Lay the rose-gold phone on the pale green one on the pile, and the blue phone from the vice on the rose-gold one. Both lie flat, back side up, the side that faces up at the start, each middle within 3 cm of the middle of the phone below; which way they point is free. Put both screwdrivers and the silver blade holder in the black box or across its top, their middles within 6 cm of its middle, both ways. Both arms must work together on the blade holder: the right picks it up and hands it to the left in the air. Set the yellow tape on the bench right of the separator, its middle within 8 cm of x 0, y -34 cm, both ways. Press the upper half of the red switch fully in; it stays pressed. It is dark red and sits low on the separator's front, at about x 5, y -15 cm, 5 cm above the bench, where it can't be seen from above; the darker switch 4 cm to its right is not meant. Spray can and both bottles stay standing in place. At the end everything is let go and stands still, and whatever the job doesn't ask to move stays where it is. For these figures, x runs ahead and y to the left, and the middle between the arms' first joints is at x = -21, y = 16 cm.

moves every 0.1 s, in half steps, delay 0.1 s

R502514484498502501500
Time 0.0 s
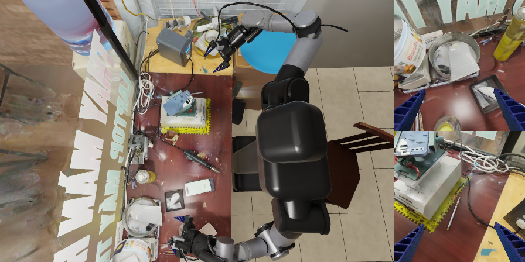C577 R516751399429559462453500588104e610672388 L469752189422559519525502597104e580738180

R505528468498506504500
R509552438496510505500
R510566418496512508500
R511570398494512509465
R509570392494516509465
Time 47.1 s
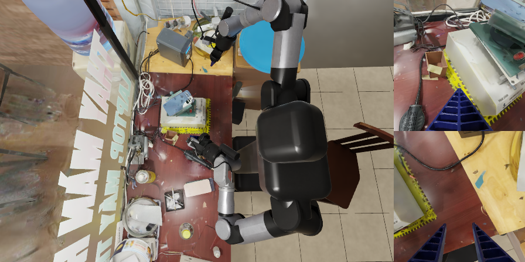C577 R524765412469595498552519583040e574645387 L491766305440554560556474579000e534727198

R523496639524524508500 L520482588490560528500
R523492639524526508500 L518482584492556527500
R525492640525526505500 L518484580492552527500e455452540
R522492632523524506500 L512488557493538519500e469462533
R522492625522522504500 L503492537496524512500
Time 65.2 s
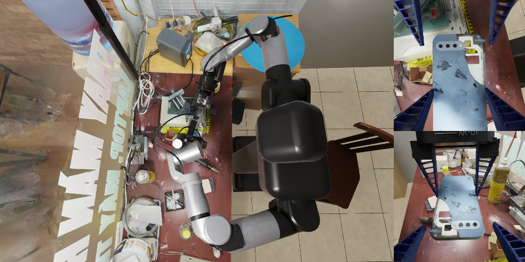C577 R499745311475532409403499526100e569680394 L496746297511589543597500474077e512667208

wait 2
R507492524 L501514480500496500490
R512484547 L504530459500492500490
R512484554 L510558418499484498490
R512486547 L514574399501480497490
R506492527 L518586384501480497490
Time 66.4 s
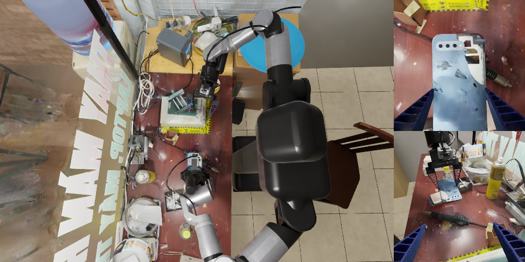C577 R502742322475532409403500526100e571674394 L498775256497588547600502502077e524677175

L520580390501478497490
L517578392501478497490e556538448
L511558420501484497490e544534461
L506540445499488498490
L500516478
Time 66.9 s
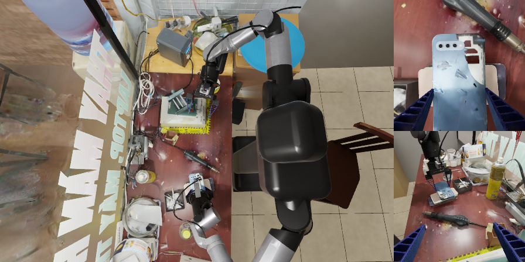C577 R502742322475532409403500526100e571674394 L501793231490588546598501520077e536684162

L502506489
hold
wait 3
L501520504
L499538510
L500540507
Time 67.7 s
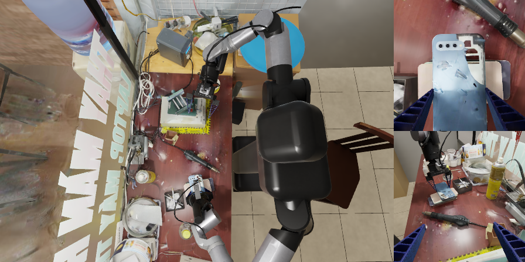C577 R502742322475532409403500526100e571674394 L501796231489588546598501521077e536686162

L498530501
L499516498498500501515
L502506499498500501515
L503502501499500498513
L504502502
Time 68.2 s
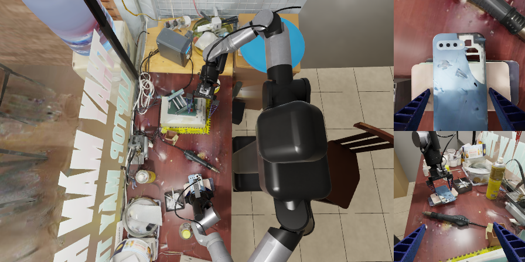C577 R502742322475532409403500526100e571674394 L501801231489589545598501521090e535690164

hold
hold
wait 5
L501480497
L501462497
L500432493
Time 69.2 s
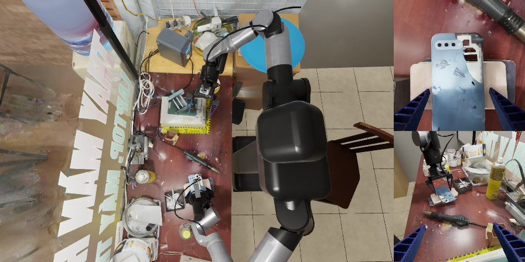C577 R502742322475532409403500526100e571674394 L501799231490589545598500521091e536688163

L503410491
L502406484
L506414484
L504438485e536470478
L502456492e528484484
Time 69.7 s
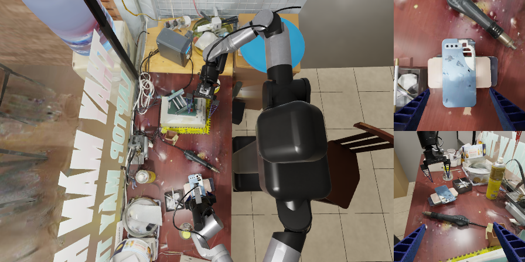C577 R502742322475532409403500526100e571674394 L502778226490589545598501521091e542675157

L503480498
L503492501
L504500502
hold
hold
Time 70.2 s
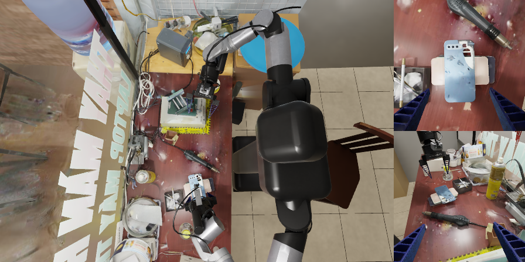C577 R502742322475532409403500526100e571674394 L502775226490589545598501521091e545674156

hold
hold
hold
hold
hold
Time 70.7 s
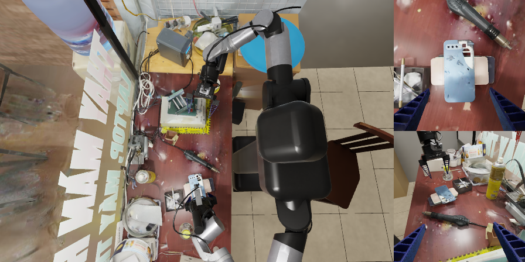C577 R502742322475532409403500526100e571674394 L502775226490589545598501521091e545674156

hold
hold
hold
hold
hold
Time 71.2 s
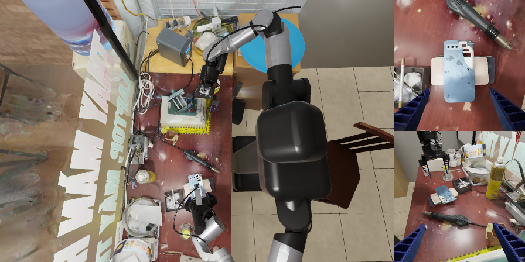C577 R502742322475532409403500526100e571674394 L502775226490589545598501521091e545674156

done
